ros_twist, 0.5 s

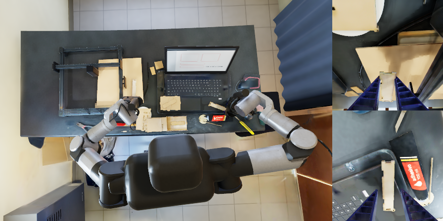R 248 -381 82, 1 0 -100, -89 45 -1, 40. L 387 156 63, 35 -4 -94, 13 99 0, 25. Camera 175 -14 1234, 9 -1 -100, -13 -99 0

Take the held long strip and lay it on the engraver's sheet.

right_twist: {linear: {x: 0.000, y: 0.000, z: 0.000}, angular: {x: 0.00, y: 0.00, z: 0.00}}
right_gripper: {position: 0.041}
left_twist: {linear: {x: 0.005, y: 0.009, z: -0.038}, angular: {x: 0.00, y: 0.00, z: 0.00}}
left_gripper: {position: 0.000}
